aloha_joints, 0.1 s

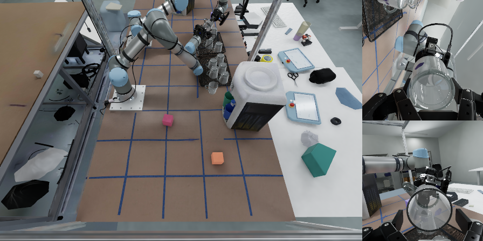R joints 109 -38 91 -234 -48 8, 630 174 232, 50 87 -1, 86 -49 -14, 87. L joints -75 -155 -28 -176 45 67, 654 218 238, -49 -87 -1, 32 -19 93, 66. Camera 432 -1123 1004, -2 48 -88, 100 0 -2
[-1.306, -2.708, -0.483, -3.069, 0.785, 1.177, 0.75, 1.903, -0.657, 1.586, -4.083, -0.841, 0.136, 0.99]

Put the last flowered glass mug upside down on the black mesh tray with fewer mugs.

[-1.284, -2.741, -0.398, -3.056, 0.809, 1.144, 0.30, 1.872, -0.693, 1.662, -4.115, -0.810, 0.133, 1.00]
